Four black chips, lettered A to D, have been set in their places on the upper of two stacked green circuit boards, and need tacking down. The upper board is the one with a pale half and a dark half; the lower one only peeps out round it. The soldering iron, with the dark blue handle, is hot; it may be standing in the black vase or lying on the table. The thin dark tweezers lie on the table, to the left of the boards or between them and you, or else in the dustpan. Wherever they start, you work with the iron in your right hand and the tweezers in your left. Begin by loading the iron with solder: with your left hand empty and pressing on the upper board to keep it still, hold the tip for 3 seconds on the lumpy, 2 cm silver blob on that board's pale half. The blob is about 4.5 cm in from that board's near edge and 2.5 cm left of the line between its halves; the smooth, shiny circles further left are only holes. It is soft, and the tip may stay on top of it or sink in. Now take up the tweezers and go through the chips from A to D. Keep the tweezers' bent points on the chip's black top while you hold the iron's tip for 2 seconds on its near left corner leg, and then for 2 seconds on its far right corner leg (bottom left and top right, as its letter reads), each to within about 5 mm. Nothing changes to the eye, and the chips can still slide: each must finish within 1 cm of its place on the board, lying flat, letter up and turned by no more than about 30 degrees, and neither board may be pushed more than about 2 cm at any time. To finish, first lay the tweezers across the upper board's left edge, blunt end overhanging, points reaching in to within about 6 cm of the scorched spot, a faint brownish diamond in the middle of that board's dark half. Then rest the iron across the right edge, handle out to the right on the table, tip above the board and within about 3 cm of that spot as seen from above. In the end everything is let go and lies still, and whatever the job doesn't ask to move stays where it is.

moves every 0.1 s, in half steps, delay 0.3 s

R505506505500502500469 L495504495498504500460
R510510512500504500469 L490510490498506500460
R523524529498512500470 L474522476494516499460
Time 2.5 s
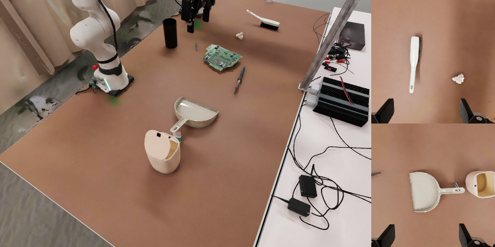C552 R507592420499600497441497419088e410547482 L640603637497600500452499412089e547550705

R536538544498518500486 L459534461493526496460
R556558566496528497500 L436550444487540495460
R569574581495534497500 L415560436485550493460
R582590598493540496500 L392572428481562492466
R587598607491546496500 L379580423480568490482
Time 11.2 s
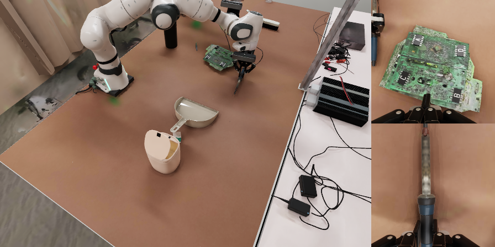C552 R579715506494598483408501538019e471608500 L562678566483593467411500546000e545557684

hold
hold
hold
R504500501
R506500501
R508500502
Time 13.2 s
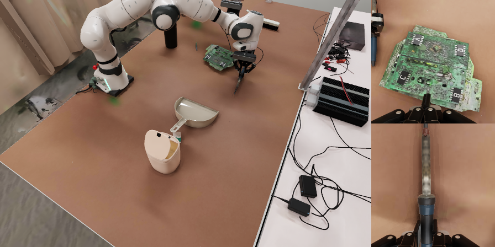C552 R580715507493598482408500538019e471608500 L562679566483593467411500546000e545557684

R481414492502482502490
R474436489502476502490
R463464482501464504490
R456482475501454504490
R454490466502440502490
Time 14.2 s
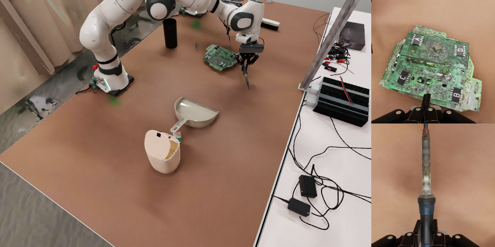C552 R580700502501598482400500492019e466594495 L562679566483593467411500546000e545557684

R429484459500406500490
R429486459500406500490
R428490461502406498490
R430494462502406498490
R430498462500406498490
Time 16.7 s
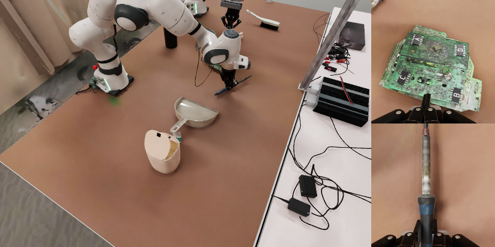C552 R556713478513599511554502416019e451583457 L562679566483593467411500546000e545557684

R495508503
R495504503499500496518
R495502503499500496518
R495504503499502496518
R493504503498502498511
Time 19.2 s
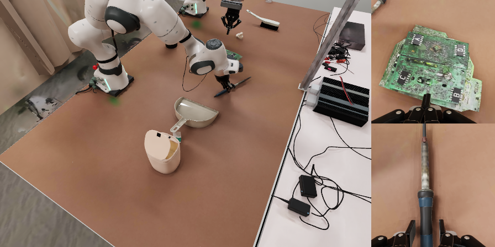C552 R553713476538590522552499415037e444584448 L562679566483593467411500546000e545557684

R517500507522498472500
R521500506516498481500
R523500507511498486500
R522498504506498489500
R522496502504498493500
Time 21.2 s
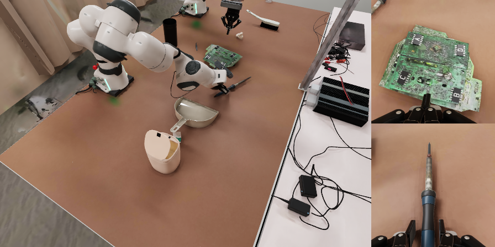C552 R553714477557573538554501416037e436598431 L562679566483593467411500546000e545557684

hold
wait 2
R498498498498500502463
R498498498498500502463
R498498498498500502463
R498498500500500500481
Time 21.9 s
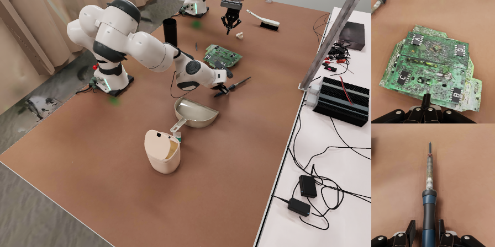C552 R553714477557573538554501416036e436597431 L562679566483593467411500546000e545557684

R500500500500500500481
R500500502500502500481
hold
hold
hold
hold
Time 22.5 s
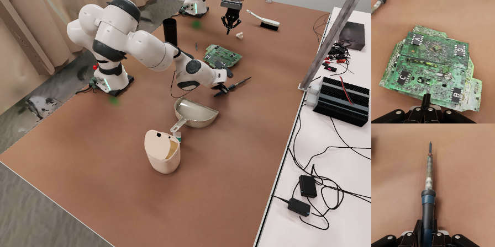C552 R553714477556574537555501416019e436597431 L562679566483593467411500546000e545557684

hold
hold
hold
hold
hold
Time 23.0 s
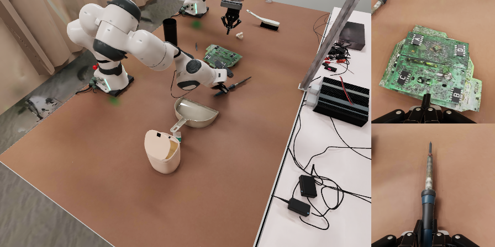C552 R553714477556574537554500416019e436596432 L562679566483593467411500546000e545557684

hold
R498492502 L498508500
R498484502 L496516497500504502500
R498460502 L492538490498510502500
R498438502 L489560485497516504500
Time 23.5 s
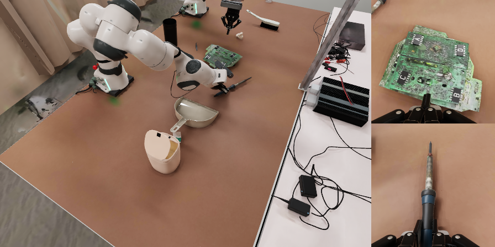C552 R553714476557574536554500416019e436595432 L562679566483593467411500546000e545557683

R492410509 L484584478495522503500
R484394511499498504490 L486600469493526505500
R462398527496496511490 L489602461491526504500
R444410544490496518490 L491602455489524506500
R421420570484494527490 L494586458491518504500
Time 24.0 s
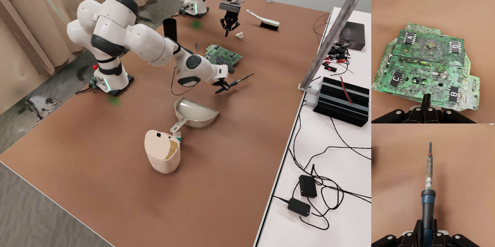C552 R555704478558573536553500415019e434589434 L559685567479593469416499554000e548560681

R404426591477494532490 L497570465491512502500
R394424603473494535490 L500552471492506500500
R388422602468494536490 L503538476494504499500
R387420598466494538490 L502526482494504499500
R388420592466494536490 L503520484494504499500
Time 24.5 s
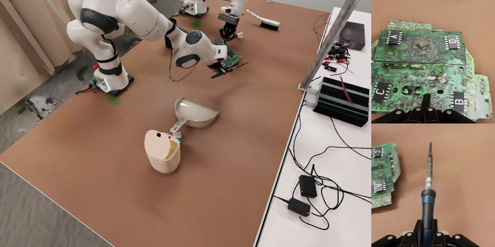C552 R543688496544584533556503417019e426569448 L558699563473591469422498562000e555567674

R395420587465496534490 L503518484494504499500
R402420584467496532490 L503518486
R420426576470496529490 L503518486
R437426571473496525490 L501518486
R467434563480496518490 L500520488
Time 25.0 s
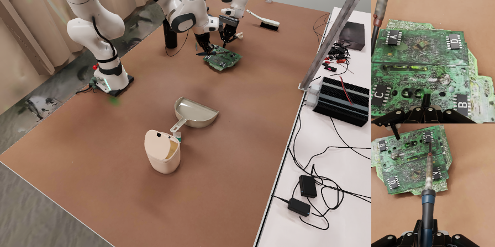C552 R522676518522596520559503419019e417553467 L558700563473591469422498563000e556569673

R497438558485496513490 L500518492
R531454549491496506490 L501514496
R551472543494496501490 L502508500
R561474531493494495490
R564472517491492492490 L501500504
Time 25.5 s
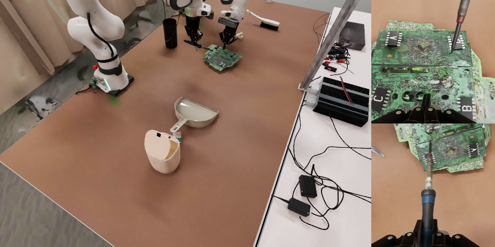C552 R507673532504600508559504419019e413549480 L558703561472590467423499563000e558571672

R564468515494492489490 L501500504
R555466513500492492490 L501502506
R545468509503494495490 L499506506
R540470504503494495490 L498506508
R536472503503494495490 L498508510
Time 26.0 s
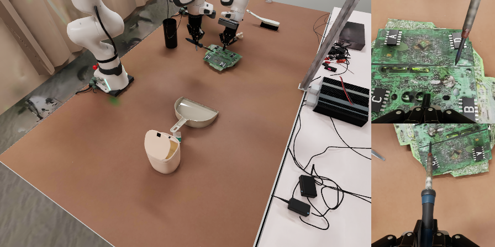C552 R511674536503600503559501419019e415548491 L558704561472590467423499563000e559572671

R533472507503494495490 L500506510
R533472507503494495490 L500506510
R529476506503494496490 L500504510
R520484504502494498490 L500506512
R507494504504494503490 L500506512
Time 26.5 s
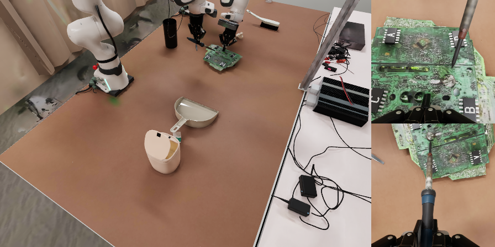C552 R513673536505600504559500419019e416548491 L558705561472590467423499563000e559572671

R497502504503496505490 L500506512
R493504503 L500506512
R496504501 L500506512
L500506512
L500506512
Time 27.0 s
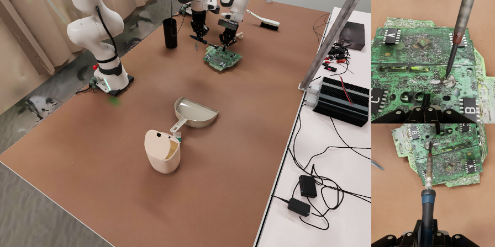C552 R516671537506600505561500420019e417549490 L558705561472590467423500563000e559572671

L500506512
L500506512
L500506512
L500506512
L500506512
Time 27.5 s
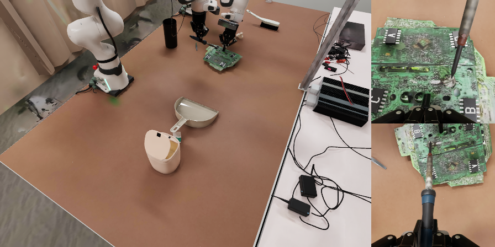C552 R516671537505600506561502421019e418549488 L558705561472590466423500563000e559572671

L500506512
L500506512
L500506512
R499504496 L500506512
R501510496 L499508514
R500524498498498500490 L499508514
R500536500 L499508514
R498538508 L499508514
R497538514506502501490 L499508514
R496532518508502502490 L499508514
R498528518510502500490 L499508514
R498522518508504500490 L499508514
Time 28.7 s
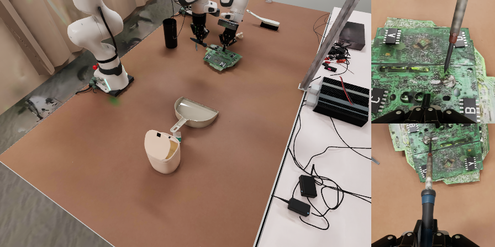C552 R516674534505600501563498422019e420550488 L558705561472590466423500563000e559572671

R500518518508504500490 L499508514
R498516518506504499490 L499508514
R498514518506504499490 L499508514
R500512518506504499490 L499508514
R500512518506504499490 L499508514
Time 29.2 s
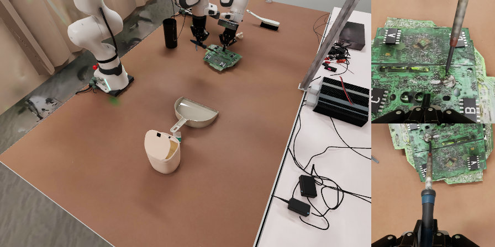C552 R516676534504600502564500423019e422551486 L558705561472590466423500563000e559572671

R499512516506504499490 L499508514
R498510510 L499508514
R497506504 L499508514
R498504500 L499508514
R496502497 L499508514
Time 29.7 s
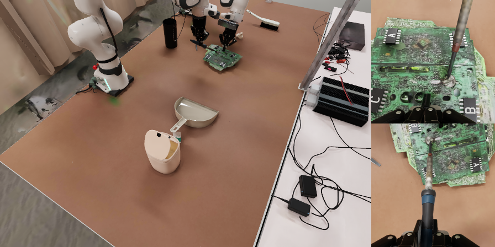C552 R516677537504600505562502422019e423552484 L558705561472590466423500563000e559572671

R499500496 L499508514
R499498496 L499508514
R499498496 L499508514
R499498496 L499508514
R499498496 L499508514
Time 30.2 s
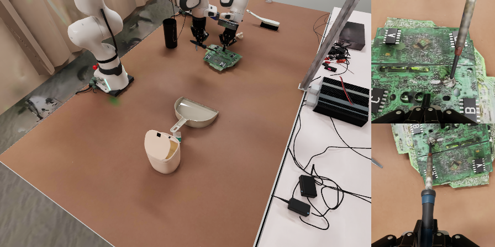C552 R516678537504600506562502422019e424552484 L558705561472590466423500563000e559572671

R499498496 L499508514
R501496496 L499508514
R501496496 L499508514
R501496496 L499508514
R501496496 L499508514
R501496496 L499508514
R499498496 L499508514
L499508514
L499508514
L499508514
L499508514
L499508514
L499508514
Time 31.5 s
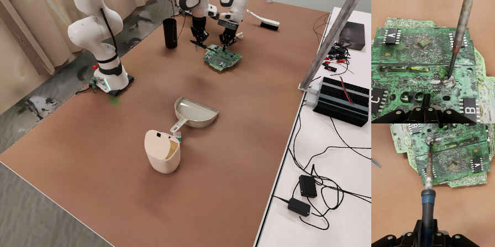C552 R516678536504600505562501421019e423552484 L558705561472590466423500563000e559572671

L499508514
L499508514
L499508514
L500508512
L500508512
L500508512
L500508512
L500508512
L500508512
L500508512
L500508512
L500508512
L500508512
L500508512
L500508512
L500508512
R500492502 L501500515
R500482502 L503492517
R501468496 L507472524
R501454486 L510450531504504499500
R501458455 L507438536504514499526
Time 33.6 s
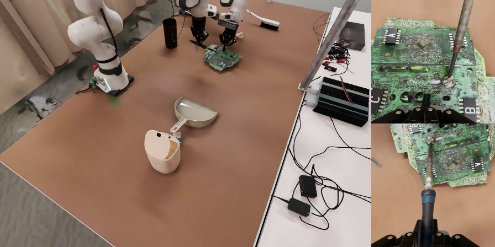C552 R515677537504600506561502421019e422551485 L558705561472590466423500563000e559572671

R500466429494496501490 L499430536504522499526
R498482398492496500490 L483436533502534498525
R496492379491496502490 L471450531502544498511
R494498368489496502490 L457462530502558498500
R496500365490496500490 L451470529502568498500
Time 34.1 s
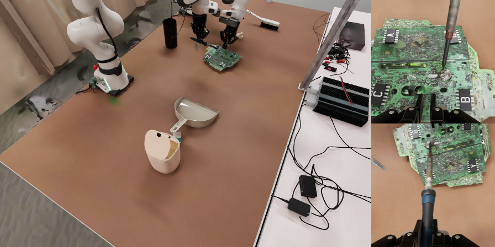C552 R516671530505599509561505421019e416549487 L558700565469590469430501572026e560570674

R496498385494496501490 L446470526502578498500
R501490402 L447468520502582498500
R506484438504492499490 L446468516502586500500
R507480465506492499490 L445472511502588500500
R507480487506492499490 L445478507502588502500
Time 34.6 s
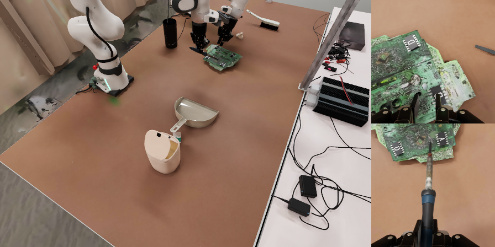C552 R515674505504600502559499419019e411547488 L548697572461591487470501595026e560569676

R506482499504492499490 L444484507502588502500
R505482503502492500490 L444490505502588502500
R505484503502492500490 L442494507502590502500
R506484501502492500490 L442496507502590500500
R506484501502492500490 L444498507504590501500
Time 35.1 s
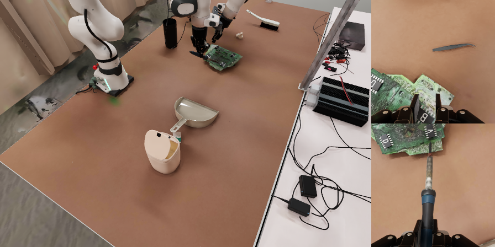C552 R515673502504600504559501420019e411548483 L539696576460591508522501598026e560571673

R506484501502494500490 L444500507504588501500
R507484504 L445500507504588499500
R507486504 L447500508504588499500
R506490501 L449500510504586499500
R502496500 L455498509504580499500
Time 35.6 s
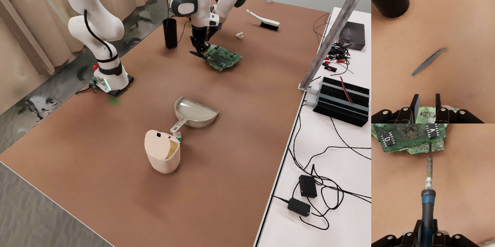C552 R515672502504600504562501421019e411548482 L528698580471591528573502569026e558576666

L460496508503574496500
L470498506503562496500
L476498506505552497500e490524478
L485514503505538497500e503534476
R500504498 L492530500505528497500
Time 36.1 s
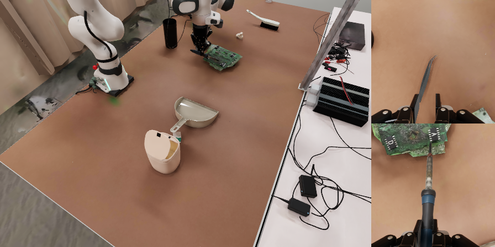C552 R516671503504600506562502422019e410548479 L518701583489592538597502524026e554581660

R500504498 L498534498504516499500
R501504496 L505530497506508499500
R501504496 L506514491e515532487
R501502496 L507500487e510522490
R501502496 L504490489
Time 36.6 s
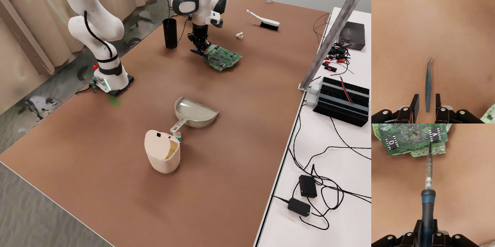C552 R515671503504600506562502422019e410548479 L515707586497591541600501505026e554585657

R501502496 L505484493
R501502496 L509482496
L509484498503498496500
L507486497
L504492499
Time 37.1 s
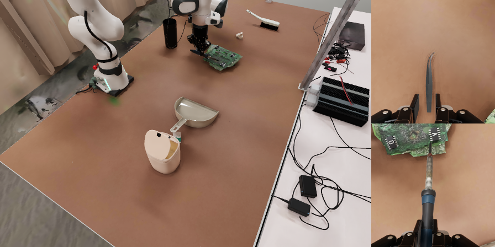C552 R515671503504600506562502422019e411548479 L515709584497591540600502504026e555588655

hold
hold
L498504502
L498504502
hold
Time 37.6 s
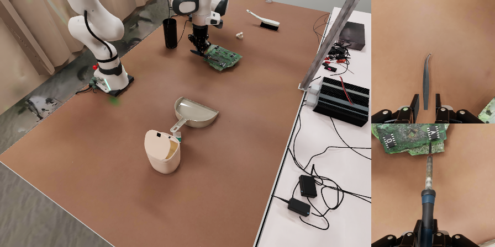C552 R515671502504600504562501422019e411548480 L516707584498591541600501504026e555588656

hold
hold
hold
L500504502
L499510504500502500500
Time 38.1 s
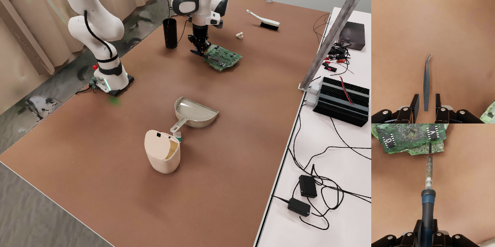C552 R516671502504600504562501421019e411548480 L516707584498591541600500505026e555589655

L496518507500504500500
L496524511500506500500
L493528513500506500500e519522498
L494528511500506500500e521524496
L492526511
L495522513
L498518512
L498514508e518516502
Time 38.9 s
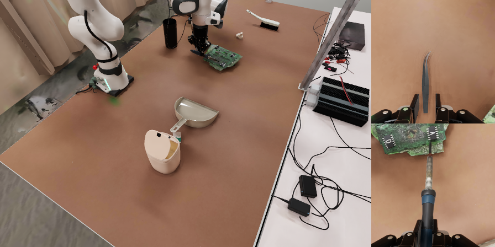C552 R516671502504600504562501421019e411548480 L515711585500591541600500502026e557591654

L499510506e518516502
L497510505
L496510507
L498510508
L498510508
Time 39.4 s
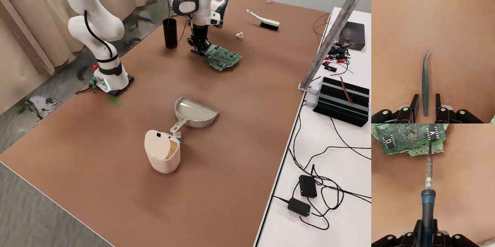C552 R516671502504600504562501421019e411548480 L515714585499591541600500502026e559594654

L497508505e514516501
L497508505e516518501
L497506505
L496508507
L496508507
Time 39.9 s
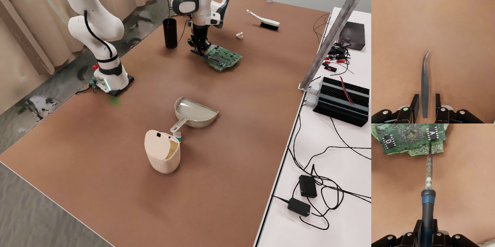C552 R516671502504600504562501421019e411548480 L515715585500591541600499502026e560596654

L497506505
L497506505
L497506505
L497506505
L497506505
L497506505
L497506505
